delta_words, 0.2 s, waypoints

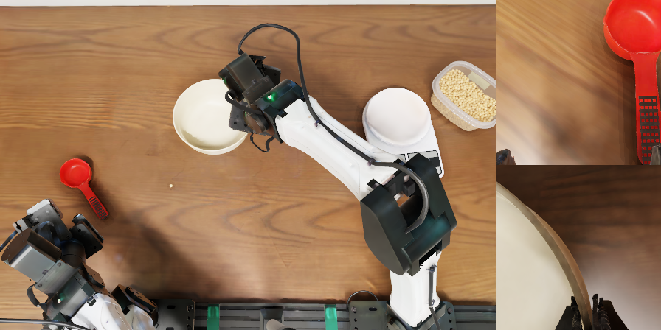R -2 782 369, -14 91 38, 97 20 -12, 5. L -361 797 139, -39 70 59, 82 -2 57, 58. Camera 894, -1 95 32, 100 1 0

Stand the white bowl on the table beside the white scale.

R left 71 up 16 away 12 tipaway 4 ccw 3 tipleft 2 close 5 L left 11 up 17 away 1 tipaway 1 ccw 2 tipleft 2 close 1
